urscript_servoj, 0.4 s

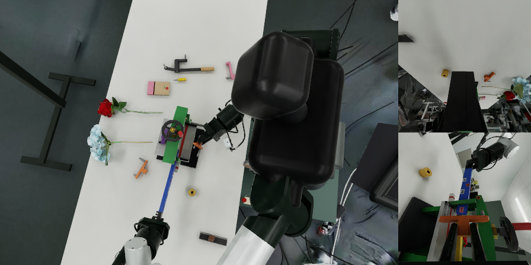R joints 0 -29 45 -107 -168 6 27, 232 29 188, 61 77 -20, 27 3 96, 20. L joints -64 86 -81 -78 132 51 14, 329 372 187, -1 -40 -92, 100 -1 0, 22. Camera 198 234 1250, 5 -22 -97, -98 -22 0
servoj([-0.0021, -0.4997, 0.7800, -1.8733, -2.9353, 0.1025, 0.4712]) # right
rq_move(197) # right
servoj([-1.1160, 1.5047, -1.4179, -1.3539, 2.3080, 0.8930, 0.2475]) # left
rq_move(191) # left

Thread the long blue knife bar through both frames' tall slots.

rq_move(255) # right
servoj([-1.1122, 1.4819, -1.4221, -1.3743, 2.3025, 0.8686, 0.2215]) # left
rq_move(255) # left
